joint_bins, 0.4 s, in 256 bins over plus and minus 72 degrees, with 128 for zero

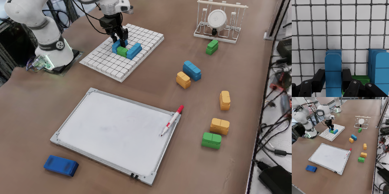R joints 16 -10 15 -168 6 158 -53, 290 162 58, 0 -1 -100, 98 -18 0, 30. Camera 878 -592 740, -35 54 -77, 90 42 -11

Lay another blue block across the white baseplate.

128 133 128 128 126 133 130 19
